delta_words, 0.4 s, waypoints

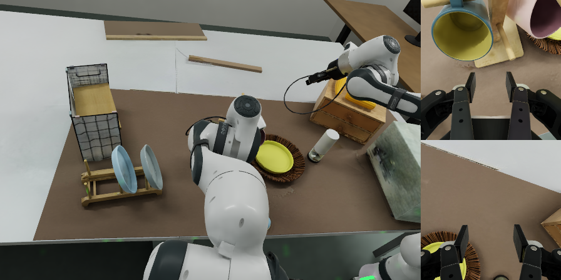R 560 636 977, -23 84 49, 89 -2 45, 57. L 212 759 664, 10 91 40, 96 2 -29, 45. Camera 966, 14 74 66, 98 -18 0

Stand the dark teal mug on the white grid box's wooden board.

R left 77 up 10 near 62 ccw 18 open 1 L left 63 up 27 away 51 tipaway 3 ccw 11 tipright 9 close 1
